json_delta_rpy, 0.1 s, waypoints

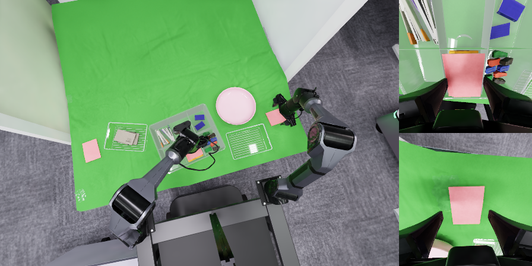R 324 -467 32, 1 -1 -100, -99 -10 -1, 95. L 260 3 74, 0 0 -100, 19 -98 0, 75. Camera 142 -2 884, 22 -6 -97, -24 -97 0

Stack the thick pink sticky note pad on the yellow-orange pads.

{"right": {"position": {"x": -0.2, "y": 0.0, "z": -0.4}, "rotation": {"roll": -0.1, "pitch": 0.5, "yaw": 0.7}}, "left": {"position": {"x": -1.9, "y": 0.5, "z": -10.0}, "rotation": {"roll": -0.2, "pitch": -0.2, "yaw": -0.2}, "grip": 0.65}}
